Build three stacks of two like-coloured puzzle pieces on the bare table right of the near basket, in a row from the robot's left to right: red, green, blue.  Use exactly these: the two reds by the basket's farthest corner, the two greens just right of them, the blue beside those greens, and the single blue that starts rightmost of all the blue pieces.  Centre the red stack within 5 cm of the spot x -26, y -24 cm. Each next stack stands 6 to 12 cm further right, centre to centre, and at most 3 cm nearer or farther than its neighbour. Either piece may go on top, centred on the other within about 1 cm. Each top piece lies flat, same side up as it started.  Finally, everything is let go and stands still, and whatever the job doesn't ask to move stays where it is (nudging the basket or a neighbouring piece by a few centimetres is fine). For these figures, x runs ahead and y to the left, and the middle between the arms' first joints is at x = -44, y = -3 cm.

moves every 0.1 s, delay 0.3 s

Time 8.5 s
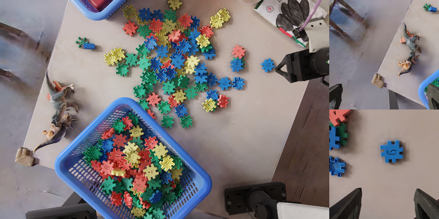C595 R592622272497600505597502524054 L408564221493588547599502510090

R501504503497497499500
R499501494496497500500
R499501492495498500500
R498501492495498500500
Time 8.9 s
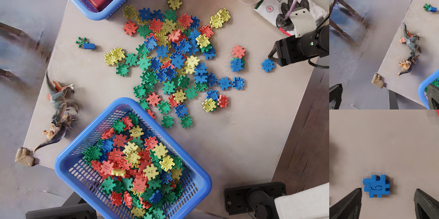C595 R594631282499600503596500528054 L408564221493588547599502510090

R498501492495498500500
R499502493496498500500
R498503494497499500500
R499503496
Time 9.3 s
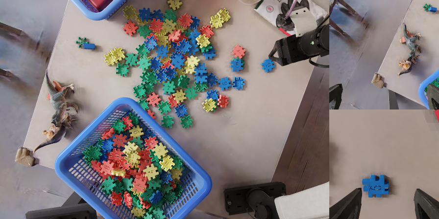C595 R594630282499600502596500529054 L408564221493588547599502510090

R499502498
R499502499
R499502499
hold
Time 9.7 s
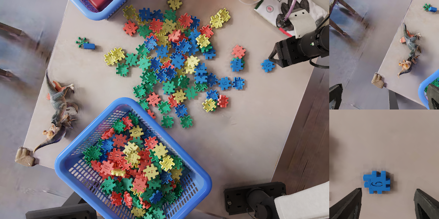C595 R594631281499600500595501530054 L408564221493588547599502510090

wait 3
R499502498
R498504496
R498504496
R498502497
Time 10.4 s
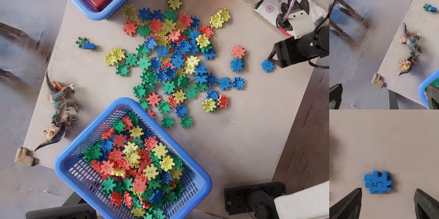C595 R594631280499600499595501530054 L408564221493588547599502510090

R498499500503500500500
R499496501504500499500
R499493502505501499500
R498493502506501499500
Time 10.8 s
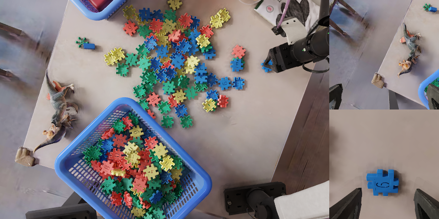C595 R593635277498600495595503530054 L408564221493588547599502510090

R498490503506501499500
R499488505507501499500
R500488507507501499500
R500489506507501500500
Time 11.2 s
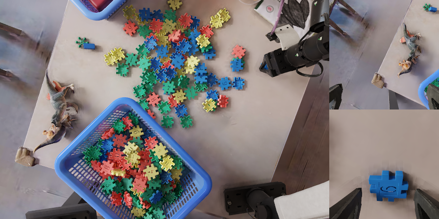C595 R592639274498600492595504531054 L408564221493588547599502510090

R501491507507501500500
R501494507506501500500
R501495506505501499500
R501498506505501499500
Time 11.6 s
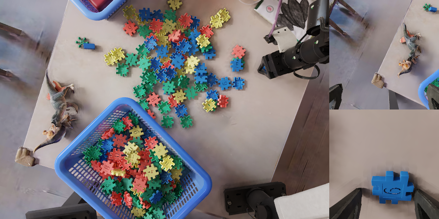C595 R592640273499600494595503531054 L408564221493588547599502510090

R500500500500500500500
hold
hold
hold
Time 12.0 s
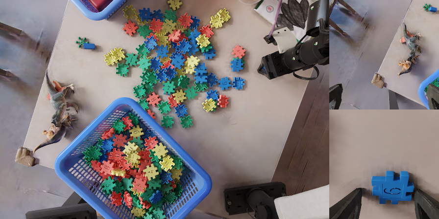C595 R592640273499600495595502531054 L408564221493588547599502510090

R500500500500500500476
R500499500500500500476
R500500500500500500487
R500500500500500500493
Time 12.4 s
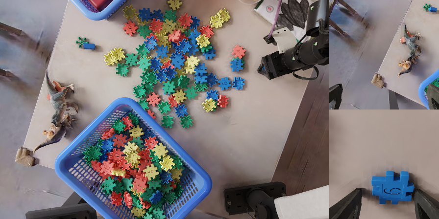C595 R592640273500600495595502531043 L408564221493588547599502510090

R500500500500500500493
R500499501500500500493
hold
hold
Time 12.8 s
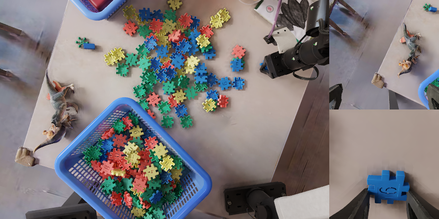C595 R592640273500600495595502531037 L408564221493588547599502510090

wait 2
R500496501
R500492502
R500477502
R500464502
R501458478
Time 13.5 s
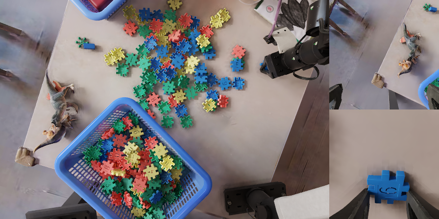C595 R592640273500600494595502531037 L408564221493588547599502510090

R501456454501501500490
R502467427
R503477420504501500504
R505491420506501500500
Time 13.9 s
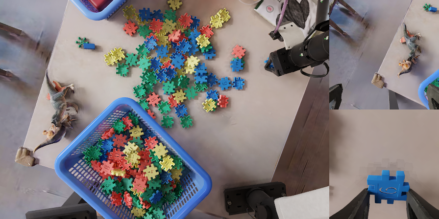C595 R591633272499600494595502531037 L408564221493588547599502510090

R506498426508501499490
R506501434510500499490
R506502438510499499504
R506510453510499499500
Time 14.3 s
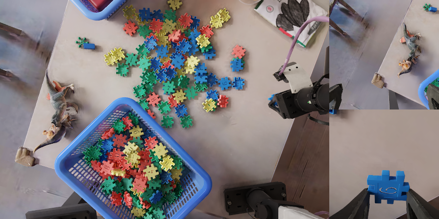C595 R591628238499599490595505530037 L408564221493588547599502510090

R504519465508499499490
R503523484507498499490
R502523497506499499504
R503518507507499499500
